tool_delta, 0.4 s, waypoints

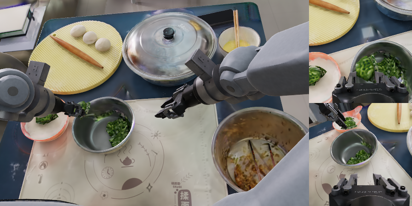R -71 674 430, -65 73 20, 44 15 88, 34. L -330 708 469, 11 91 40, 96 1 -29, 43. Camera 856, -11 82 56, 99 13 0

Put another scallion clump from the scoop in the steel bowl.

R500500500500500500501 L452555597485496530498
